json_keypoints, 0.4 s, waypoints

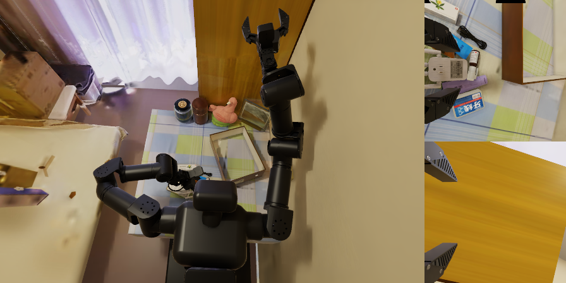R 708 -151 893, 99 10 13, 6 -96 27, 108. L 264 73 99, 14 -40 -91, -94 -34 0, 70. Camera -119 11 1429, 45 0 -89, 5 -100 2
{"right": {"points": [589.8, -163.1, 877.8, 704.3, -89.8, 875.5, 712.2, -212.5, 910.3]}, "left": {"points": [247.3, 121.2, 208.0, 221.5, 58.0, 99.5, 306.3, 88.1, 99.1]}}

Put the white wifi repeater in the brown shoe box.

{"right": {"points": [589.9, -163.2, 877.5, 704.4, -89.9, 875.5, 712.2, -212.6, 910.4]}, "left": {"points": [249.4, 121.3, 153.2, 223.8, 58.4, 44.5, 308.6, 88.7, 44.3]}}
